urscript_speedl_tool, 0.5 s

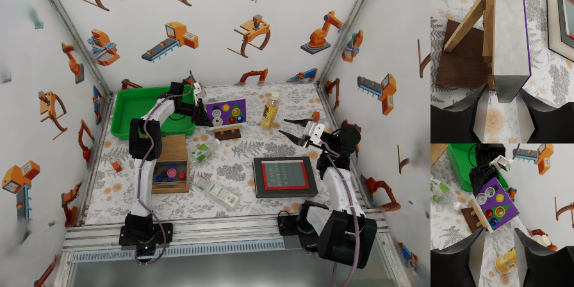R 226 672 481, -89 -4 45, 39 -57 72, 36. L -45 865 653, 95 31 -1, 15 -48 -86, 34. Camera 950, -2 85 52, 100 2 0

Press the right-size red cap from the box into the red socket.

speedl(in_tool([0.000, 0.000, 0.000, 0.00, 0.00, 0.00]), a=5) # right
rq_move(158) # right
speedl(in_tool([-0.001, 0.000, 0.001, 0.00, 0.00, 0.00]), a=5) # left
rq_move(162) # left
